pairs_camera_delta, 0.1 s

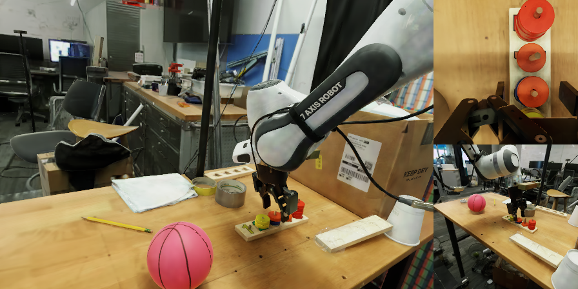R 155 176 707, 17 88 45, 51 31 -80, 62. Camera 406, 10 -95 -30

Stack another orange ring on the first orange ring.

position x=+0 y=+1 z=-2 rotation rx=-0.2 ry=-0.4 rz=+0.0 grip=+1
